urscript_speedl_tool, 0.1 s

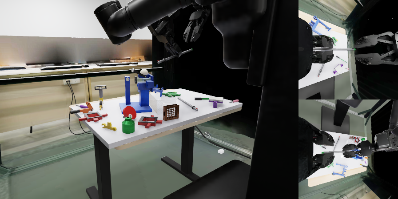R 222 -34 1118, -39 86 -32, -58 4 81, 28. L 145 42 1082, 50 71 50, 60 14 -79, 12. Camera 313, 0 26 96, 100 0 0

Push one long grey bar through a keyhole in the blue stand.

speedl(in_tool([-0.003, -0.006, 0.022, 0.00, 0.00, 0.00]), a=5) # right
rq_move(167) # right
speedl(in_tool([0.000, 0.004, -0.002, 0.00, 0.00, 0.00]), a=5) # left
rq_move(255) # left
